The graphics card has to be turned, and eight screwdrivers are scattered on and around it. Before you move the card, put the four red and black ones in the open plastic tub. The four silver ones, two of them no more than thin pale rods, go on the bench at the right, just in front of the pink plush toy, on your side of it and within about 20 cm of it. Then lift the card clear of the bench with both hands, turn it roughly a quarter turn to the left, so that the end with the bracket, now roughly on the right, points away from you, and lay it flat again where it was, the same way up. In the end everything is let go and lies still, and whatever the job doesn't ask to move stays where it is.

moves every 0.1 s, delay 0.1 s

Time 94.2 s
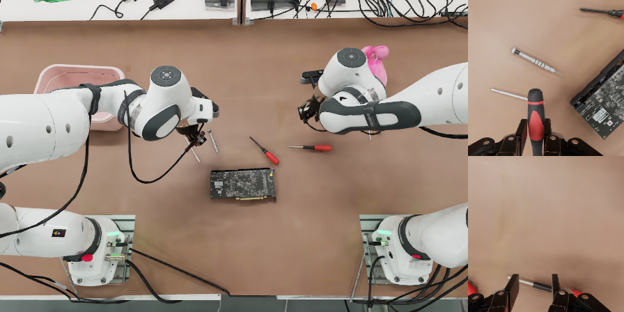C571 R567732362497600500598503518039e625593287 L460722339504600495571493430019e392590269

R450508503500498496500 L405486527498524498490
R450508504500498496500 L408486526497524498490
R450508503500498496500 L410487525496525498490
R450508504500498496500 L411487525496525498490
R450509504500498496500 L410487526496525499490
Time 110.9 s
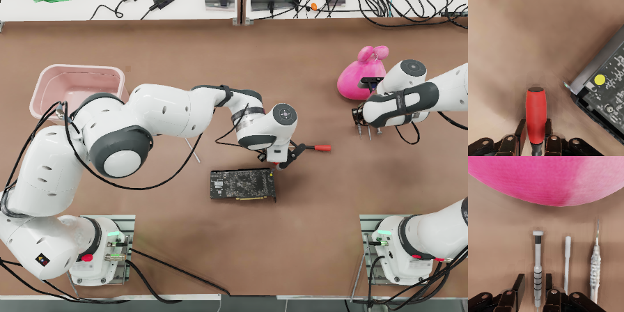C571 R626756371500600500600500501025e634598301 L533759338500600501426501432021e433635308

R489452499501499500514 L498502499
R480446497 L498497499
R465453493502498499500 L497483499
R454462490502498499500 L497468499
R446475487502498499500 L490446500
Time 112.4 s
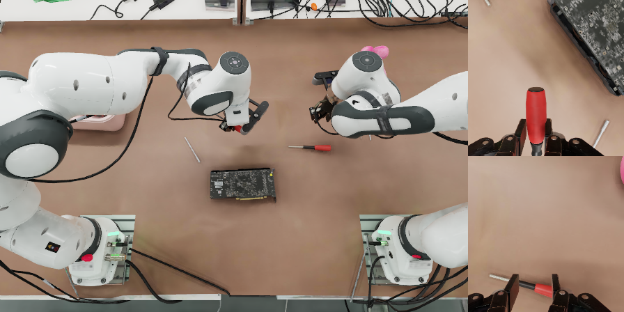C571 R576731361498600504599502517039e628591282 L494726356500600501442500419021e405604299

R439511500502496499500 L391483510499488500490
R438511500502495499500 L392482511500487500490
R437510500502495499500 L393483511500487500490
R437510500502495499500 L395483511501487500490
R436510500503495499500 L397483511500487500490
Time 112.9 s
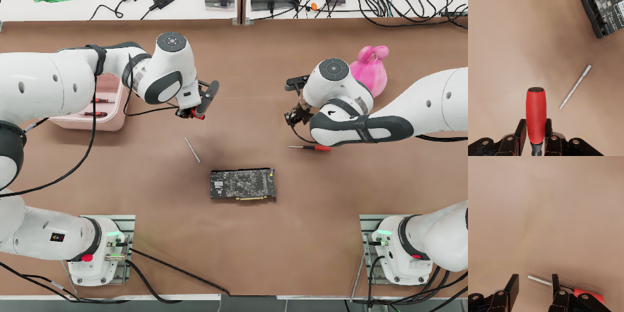C571 R555731358497600506597501525039e621593286 L456722366499600500457499410021e392595288

R436511500503495499500 L399484511500487499490
R436511500503495499500 L401484511500487499490
R435511499503496499500 L402485511500488499490
R435511499503496499500 L404485510499488498490
R434512499503496500500 L406485509499489498490
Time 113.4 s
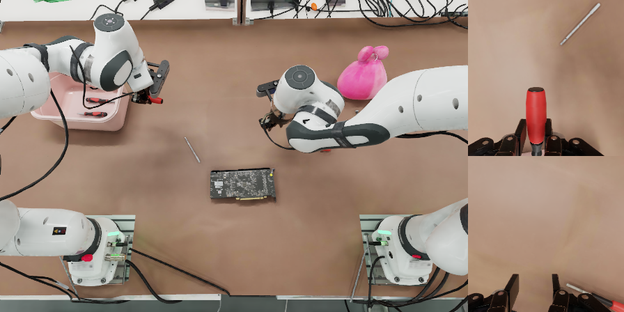C571 R533731354496600509594501533039e613598290 L418717378498600501474500403021e385591280

R434512499502495500500 L407485509499489498490
R434513500502496500500 L410486508498490498490
R434513500503496500500 L412487510498492498490
R433513500503496500500 L422497510498494497490
R432513499503496500500 L431508511497495497490
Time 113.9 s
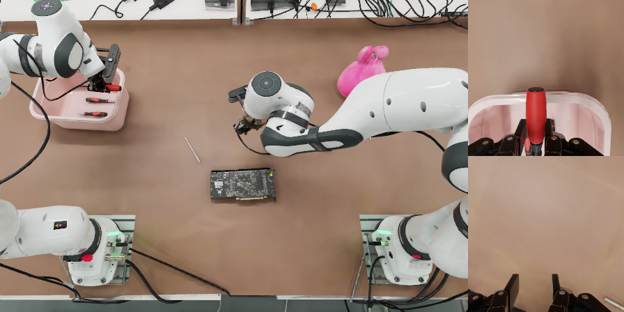C571 R511731351494599510591501541039e604604294 L381714386497600502489502401021e379591281

R432513498503497500500 L449530508497497497490
R432514499503497500500 L463546508497499497490
R432515499503497500500 L481564505498501498490
R432516500503497500500 L491575502498501498490
R431519500503498500500 L497572499
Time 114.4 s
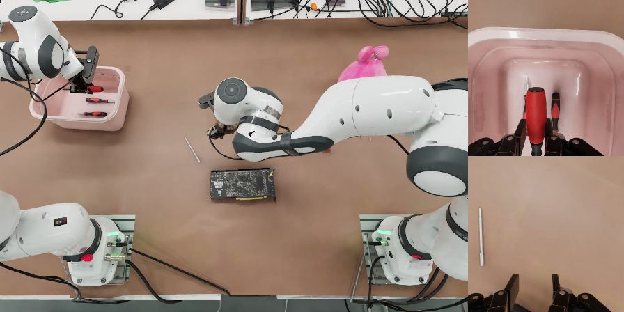C571 R489730347492599511588501548039e593613296 L363727391499600501495501400021e373595291

R431521500504499500500 L498566497
R431526500504499500500 L497549496
R432531500504499500500 L496536496
R440538503504500500500 L496522497
R448543505504501500500 L497514497
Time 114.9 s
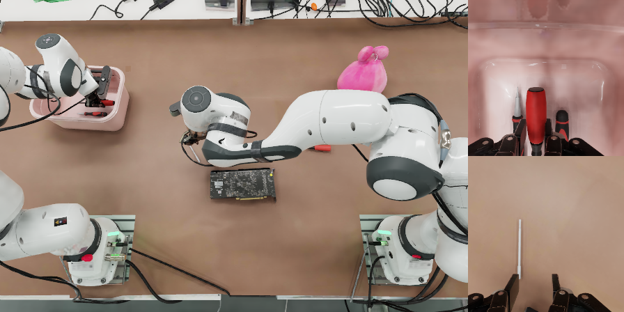C571 R468733343491599511585501553039e581628297 L363751391500600500493500400021e370604306

R463543508504501500500 L497507497
R475540510504502500500 L497504496
R485530510504502500500 L497500496
R491520510504501500500 L497498495
R493512508504501500500 L497497495
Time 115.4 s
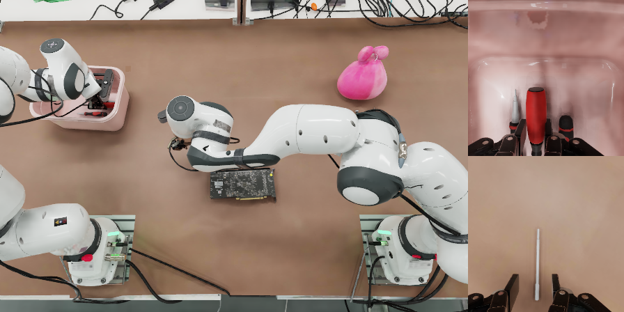C571 R458743343491599511585502553039e573643297 L363756391500600500493500400021e369607310

R494510506504501500500 L498497495
R495510505504501499500 L498497495
R496512504504501499500 L498497495
R496512503503501499500 L498497495
R496510502 L498497495
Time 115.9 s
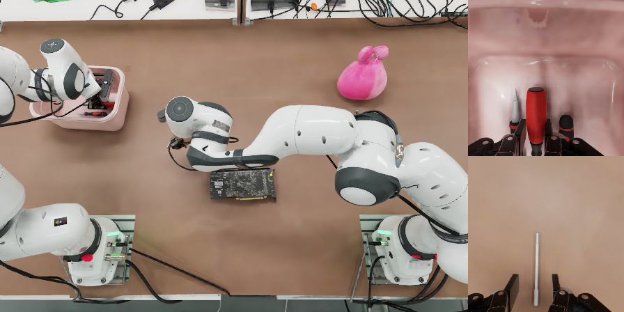C571 R457744344491599513585501553039e572645297 L362756391500600500493500400021e369607310

R497506502 L499497495
R499501502 L500497495
R500498501 L500497495
R501497500 L500497495
R502497499 L500496496
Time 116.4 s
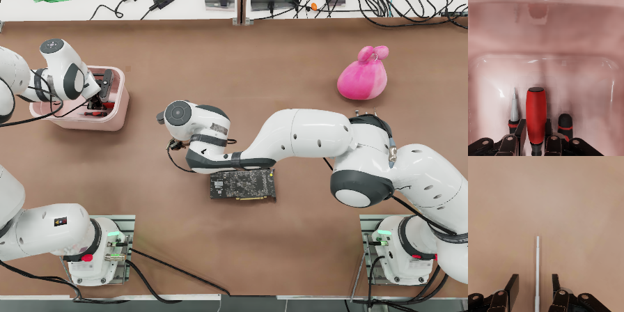C571 R456747345491598515585500552039e571648297 L362756391500600500494500400021e369607309

R502498499 L500497497
R502499498 L500498498
R502499498
R502499498
R502499498
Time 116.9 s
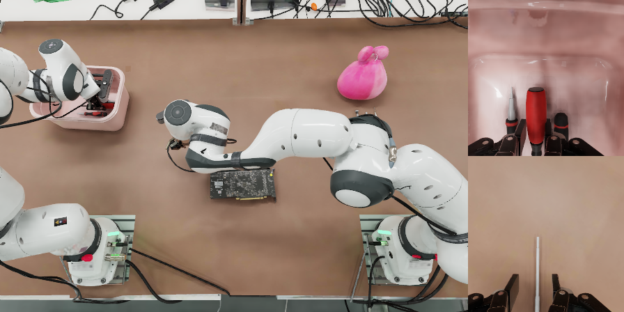C571 R456746345491598515585500552039e571648297 L362755390500600500493500400021e369606308

R502499499
R502499499
R502499499
R502499499
R502499499
R502499499
R502499499
R502500499
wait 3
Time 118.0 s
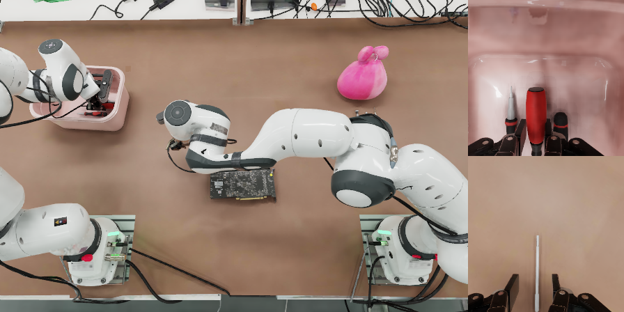C571 R456746344492599515585499552039e571647297 L362755390500600500494500400021e369606308

hold
hold
R501503498 L500501501500501500515
R503506494498500500500 L500501501500500500515
R505515490496500498500 L500501501500500500515
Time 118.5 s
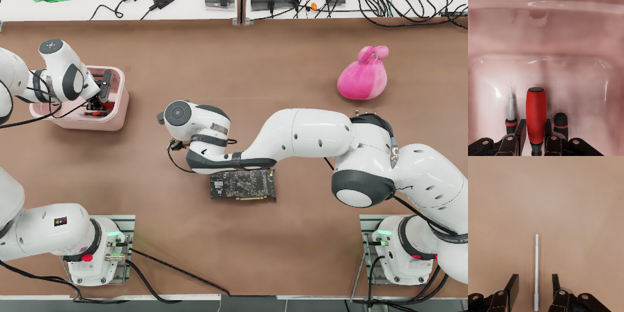C571 R457746344492599515585499552039e571647297 L362755390500600500493500400024e369606308

R506522487493499497500 L500501501500500500509
R504528488493500497500 L500496501
R500533490493500499500 L500492501
R495532493494499500500 L500480501
R492530495495499501500 L500469501
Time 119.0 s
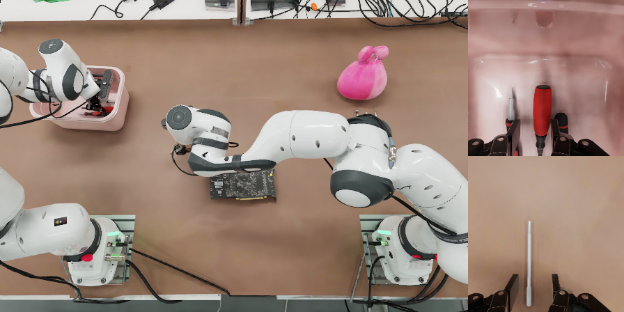C571 R461753341497599512585496552039e571648297 L362754390500600500493500400036e369605308

R489523497495499503500 L500457500
R486518498496499503500 L500450498
R485513498496499504500 L500448497
R485511498496499504500 L501448496
R485510498496499504500 L503450496
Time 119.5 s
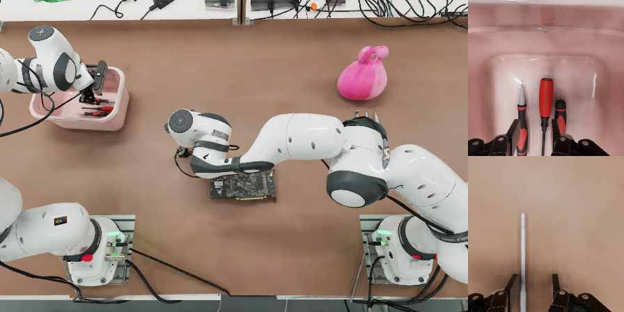C571 R462759341499599511586495552039e570652297 L361741391498600500493500400036e371601301

R485509498497499504500 L504451496
R485508498497499504500 L505452496
R485508498497499504500 L506452497500500497500
R485507498497499504461 L507452497500500496500
R485507498497499504461 L507452498500501496500
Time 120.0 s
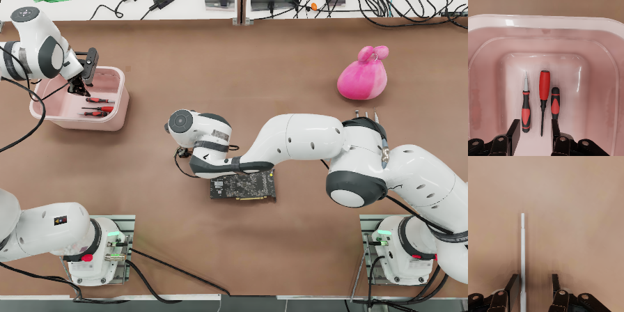C571 R462760341499599510586496551039e570653297 L360725391496600499494499400036e373595291

R486506499497498504462 L507454498500501496500
R489504502498499503477 L508456498500501496500
R493504505499499502492 L509464498500502496500
R495504504500499501495 L509471499501502495500
R497499503500499501495 L509481499501502495500
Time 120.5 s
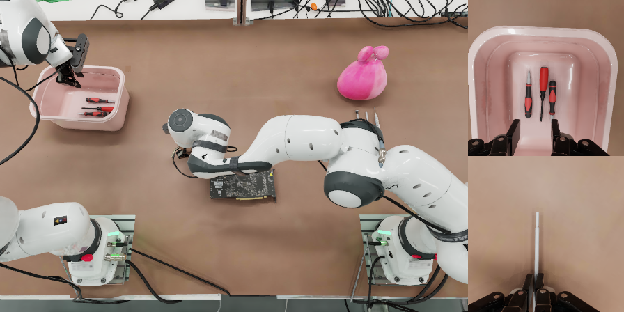C571 R459760339496600508585499552005e569655297 L360710390496600499495499400036e375592284

R498495502500500501495 L509489499500502495500
R499481501 L509493499500502495500
R500467501 L509495499500502495500
R508448503 L509495500500502495500
R518432503499501500495 L509495500500502495500
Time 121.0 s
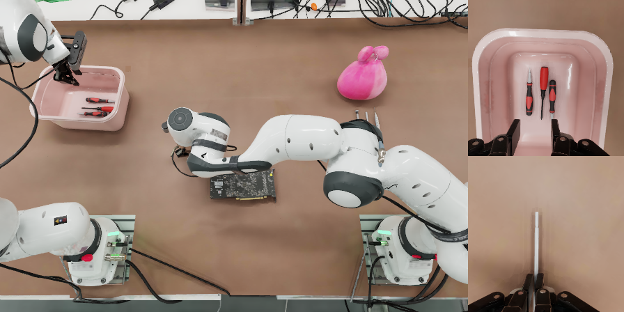C571 R458759341495600508585500552005e570653298 L360707390496600500494500400036e375592282

R543430505499503499495 L507495500500501496500
R566433505499504497495 L504495499
R591448506499505497495 L502497499
R606461506499507497495 L501498499
R617475505499508498495
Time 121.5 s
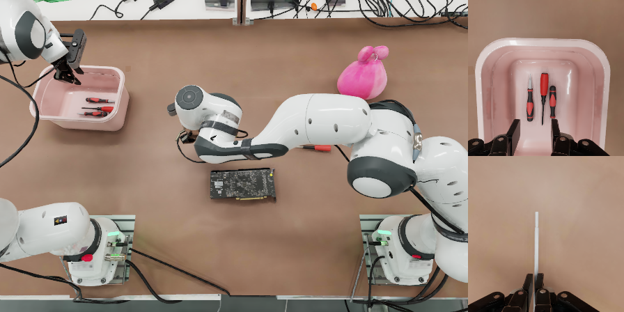C571 R469740347494599508587501549005e579634300 L362706390500600500493500400036e375592281

R622483503500509498495
R622487502500510499495
R620488502500511499495
R619487504501512499495
R617486506501512499495
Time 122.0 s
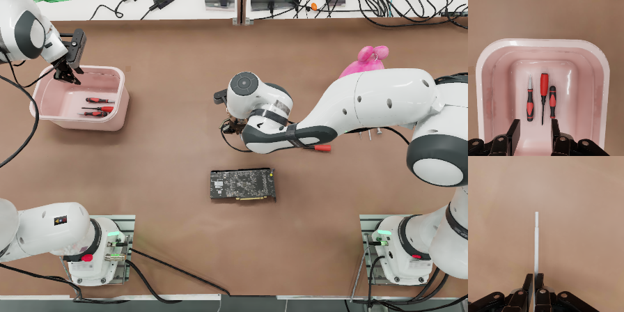C571 R506738353496600507592501538005e598611299 L362706390500600500493500400036e375591281

R615486506501512500495
R613486506501512500495
R612486506502512500495
R611486506502512500495
R609486506502511501495
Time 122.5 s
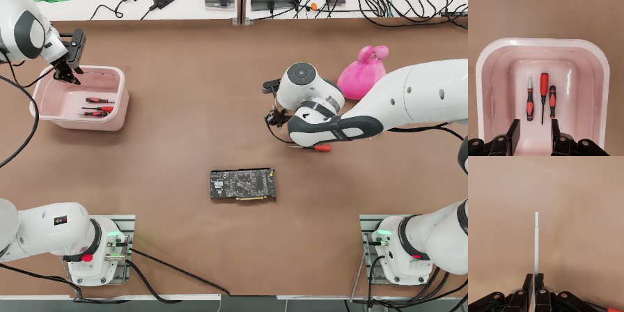C571 R544738361499600507597499524005e614599294 L362706390500600500493500400036e375591281

R608486505502511501495
R607486505502511501495
R606487504502511501495
R603492504501510501495
R601497504501509501495
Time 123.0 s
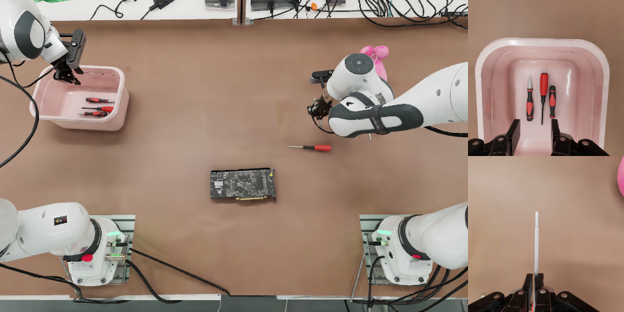C571 R583737368500600507599499511005e626593289 L362706390500600500493500400036e375591281

R590509502502507501495
R578519500502506501495
R555529496502505502495
R537538495501504502495
R519539494500503501495
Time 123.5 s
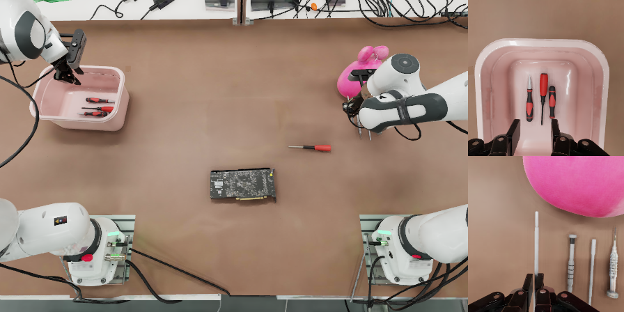C571 R613744372500600509600499503005e632593291 L362706390500600500493500400036e375591281

R510537495
R505528496
R504520499
R504511500
R504506501
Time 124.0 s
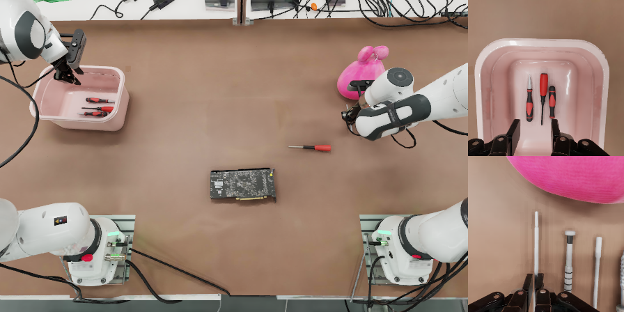C571 R616757371500600507600500503005e630598301 L362706390500600500493500400036e375591281

R504500500
R504497500
R504496499
R504495499
R504496499
R504496499
R504496498
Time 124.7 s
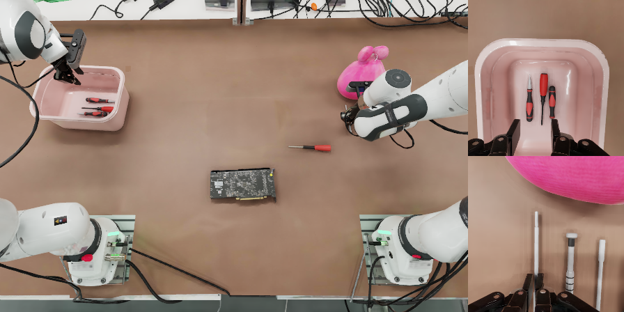C571 R616759371500600508600500503005e630600304 L362706390500600500493500400036e375591281

R503496497
R501496496
R500497495
R499497495
R499496496
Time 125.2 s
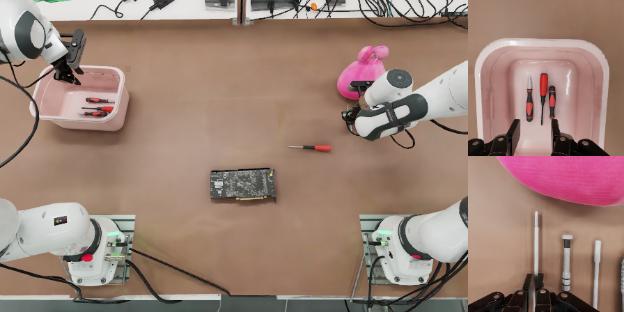C571 R617759372500600508600500501005e630600303 L362706390500600500493500400036e375591281

R500496497
R500496498
R500497499
R500498499
hold
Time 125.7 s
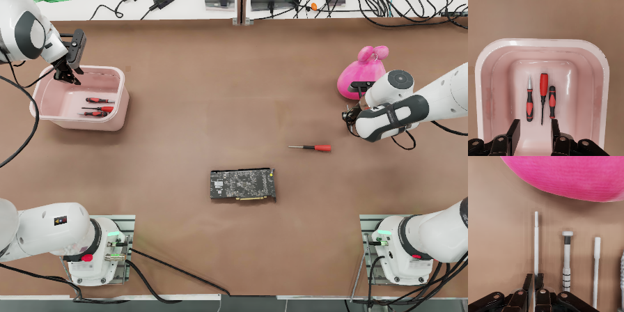C571 R617758371500600509600500502005e630599302 L362706390500600500493500400036e375591281

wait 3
R500499500 L505501499
R500497500 L509501498
R500497500500500500515 L523503495
R501497500500500500515 L535503493
R501498500500500500515 L554504488
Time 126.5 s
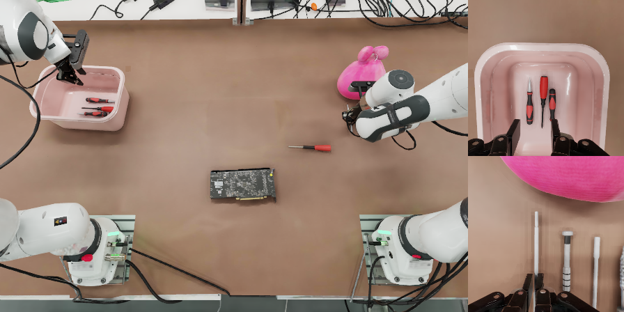C571 R616757371500600509600500501010e630599302 L365707390500600500493500400036e376591281

R501498499499500500505 L568504484
R501495499 L581504480
R501491499 L588505477
R501481499 L591505476500499498500
R500472499 L592505476500499496500
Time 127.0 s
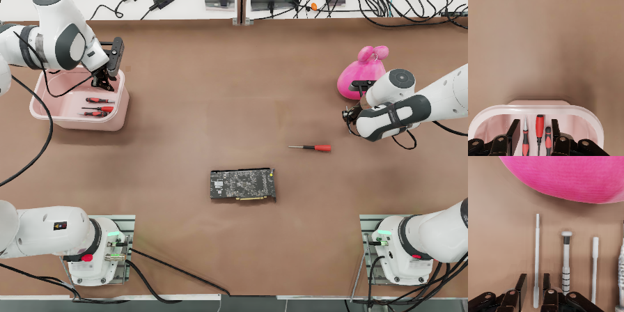C571 R616756371500600509600500501020e631598300 L394710385500600499493499400036e381591279

R500463499498499500519 L590506477500499495500
R501457498498499500519 L589506478500499494500
R500455497496499500519 L590507480500499492500
R500455497496498500507 L591509481500499491500
R500456498495498500500 L592512483499499491500
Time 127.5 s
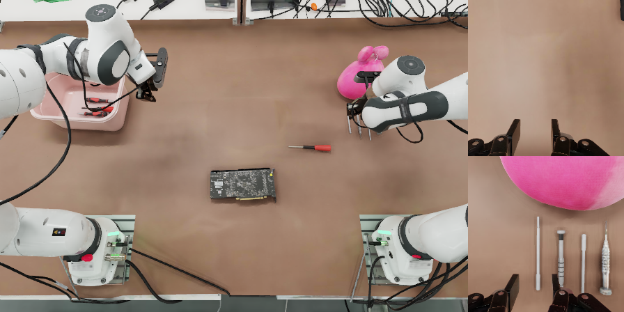C571 R617743371500600506600500499039e634592290 L431712376508600500493500400036e386591278

R499457501495497500500 L594513484498498490500
R499459503495497500500 L596513485498498489500
R499461505496497501500 L599512488498499489500
R499469506498497501500 L600511489497499489500
R499476506499497500500 L602510489497499488500
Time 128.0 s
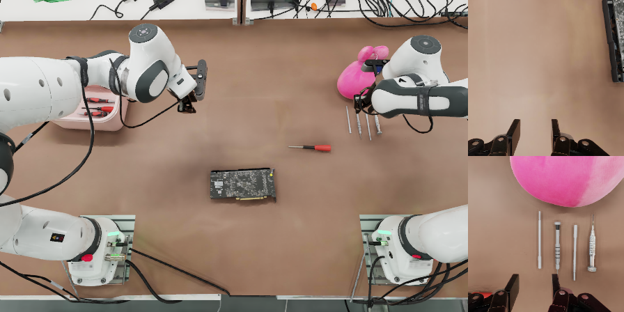C571 R617728369500600501600500499039e637589278 L466716367520598501494502400036e392594284

R500486506 L603510489497499488500
R501493506 L603511489497499489500
R501497507 L603511488497499490500
R501499507 L604511489497499491500
R501499507 L596511492498500493500
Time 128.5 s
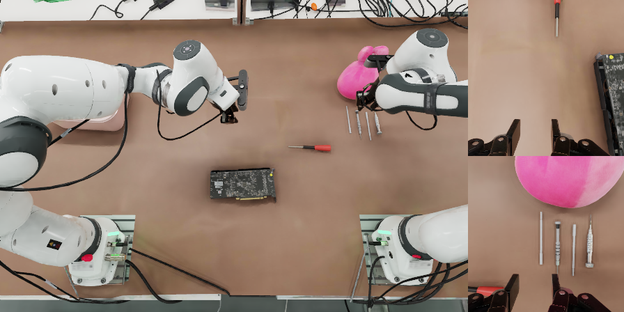C571 R616723369500600501600500499039e638588274 L503720359533594499495501400036e402601295

R501499507 L589510495499500494500
R501499507 L573509500500499496500
R501500506 L561508504500499497500
R501502505 L545506507
R501504503 L533504509
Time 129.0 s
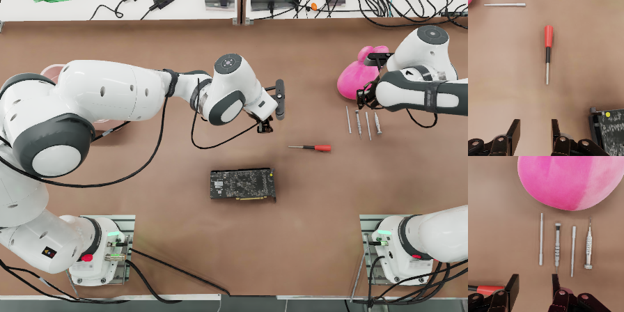C571 R616722370500600501600500502039e638588274 L532723353540592497495499400036e414611302

R500505502 L520502510
R500504502 L511501510
R500502502 L505500510
R500501501 L503500509
R500500501 L502500508
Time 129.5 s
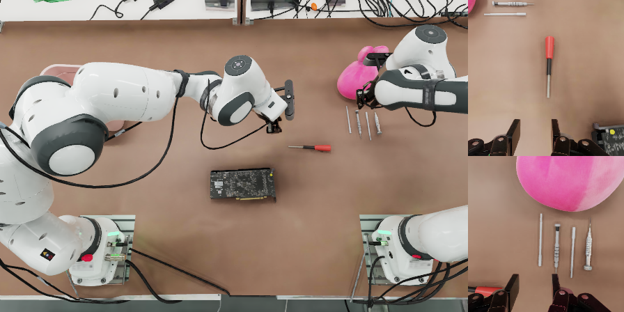C571 R617723371500600500600500502039e638588276 L538723354542591498495499400036e418615304

L502500506
L502501503
L501501502
hold
hold
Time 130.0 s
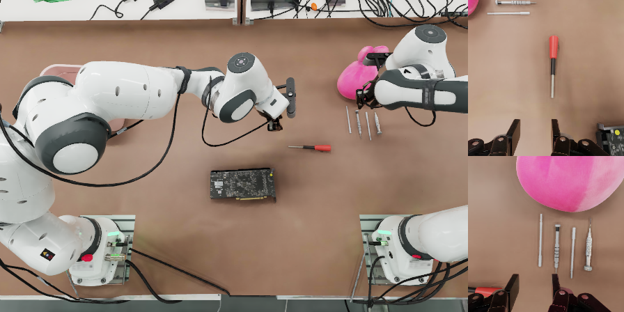C571 R617723371501600500600499502039e638588276 L538724356540592498496500400036e418616305

hold
L499499499
L499499499
L499499499
L499499499
L499499499
L499499499
L499499499
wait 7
R503499496 L503501498500500500516
R506498494 L506503497500500500516
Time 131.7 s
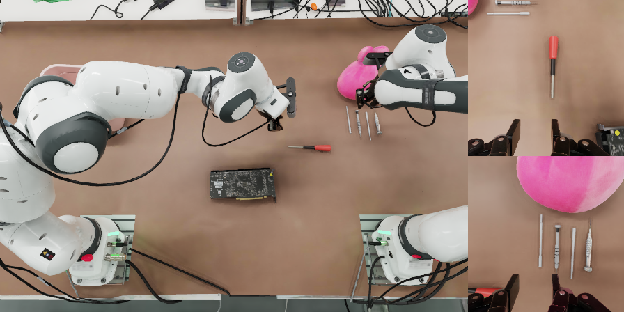C571 R617723371500600500600500502039e638588276 L539724356540591498495500400036e419616305

R515496487 L518507495500500499516
R523493480 L529511494
R533490471 L547518491500500497500
R540486465 L563524491500500496500
R539485464 L577533491500499494500
